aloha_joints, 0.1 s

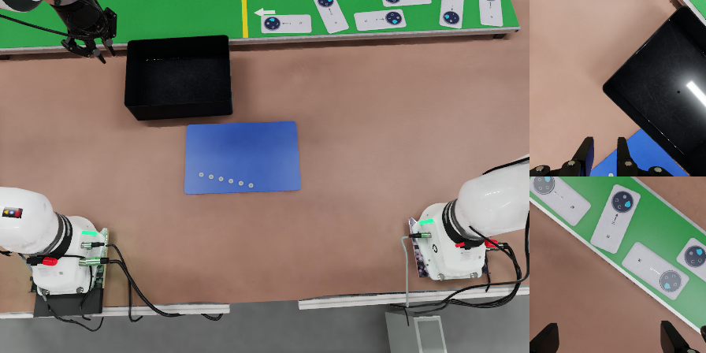R joints 6 5 6 -104 3 117 -28, 605 -377 341, 10 8 -99, 65 -76 1, 90. L joints -7 -23 -17 -135 -8 111 -65, 388 348 320, -4 0 -100, 72 -69 -3, 24. Camera -158 -8 1029, 31 -1 -95, -4 -100 0
[-0.117, -0.397, -0.298, -2.350, -0.138, 1.943, -1.137, 0.27, 0.111, 0.096, 0.101, -1.820, 0.053, 2.034, -0.496, 1.00]

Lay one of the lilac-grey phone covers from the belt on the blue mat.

[-0.137, -0.465, -0.356, -2.454, -0.191, 2.020, -1.296, 0.26, 0.120, 0.152, 0.125, -1.814, 0.097, 2.108, -0.610, 1.00]
